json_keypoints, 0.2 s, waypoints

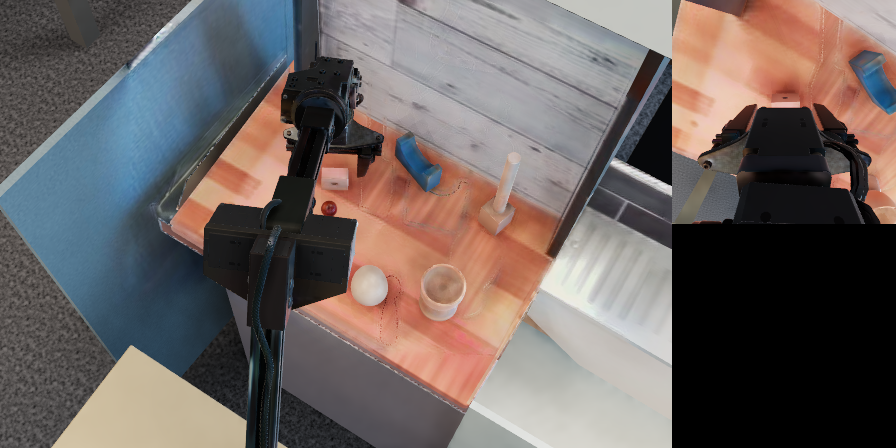R 373 184 57, 1 1 -100, 51 -86 0, 51. Camera -17 -84 897, 36 24 -90, 56 -83 0
{"arm": {"points": [372.0, 183.0, 177.1, 354.8, 214.2, 57.2, 391.0, 153.5, 57.0]}}

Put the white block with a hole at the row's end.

{"arm": {"points": [375.0, 184.3, 173.1, 358.6, 217.0, 53.4, 393.8, 155.1, 52.8]}}
